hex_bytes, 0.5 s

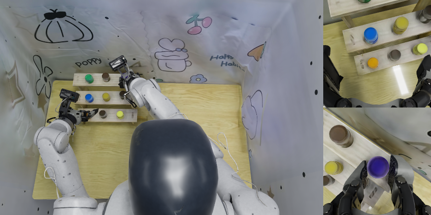R -163 1073 557, -44 65 62, 82 0 58, 34. L -336 1084 422, 22 60 77, 96 1 -27, 121. Camera 1288, 0 93 36, 100 0 0

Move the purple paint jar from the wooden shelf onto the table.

8C380564980080B7FCD20800800800800800800000
